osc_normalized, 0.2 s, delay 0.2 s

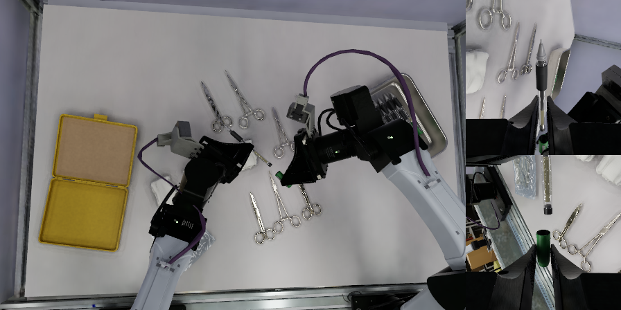R 327 -7 147, -22 78 -58, 45 -45 -77, 15. L 392 82 140, 74 -50 -45, 35 -29 89, 7. Camera 303 199 850, 10 -13 -99, -1 -99 13

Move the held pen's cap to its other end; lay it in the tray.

[0.000, 0.000, 0.000, 0.000, 0.000, 0.000, 1.00, 0.000, 0.000, 0.000, 0.000, 0.000, 0.000, 1.00]
